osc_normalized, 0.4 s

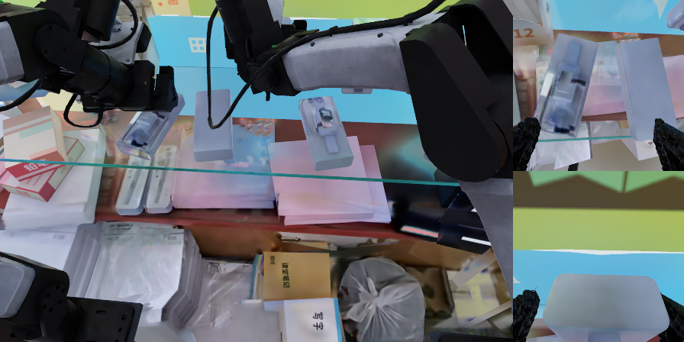R 513 55 133, 94 0 -34, 0 -100 0, 93. L 328 238 130, 53 -9 -85, -3 -100 9, 94. Camera -81 -4 539, 56 10 -82, 10 -99 -5

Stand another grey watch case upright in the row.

[-0.298, -0.047, -0.022, -0.015, 0.210, 0.112, -0.99, 0.054, -0.187, -0.094, -0.066, 0.180, 0.076, -1.00]
